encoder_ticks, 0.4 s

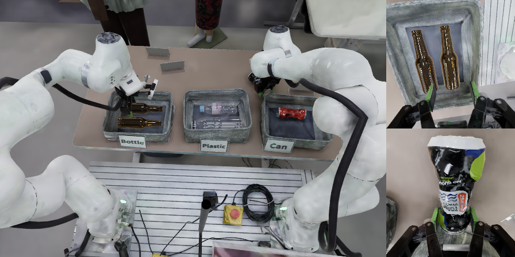R joints 13 17 1 -116 -3 123 -12, 536 -284 24, -15 -9 -98, 51 -86 0, 57. L joints -40 -30 23 -146 9 112 67, 347 306 153, -11 0 -99, -99 1 11, 66. Camera -178 29 1046, 44 2 -90, 4 -100 0
2197,2243,2058,732,2010,3445,1911,57,1596,1710,2305,388,2156,3319,2812,66

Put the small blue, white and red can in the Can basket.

2197,2195,2059,768,2017,3363,1902,57,1596,1710,2305,388,2156,3319,2812,66
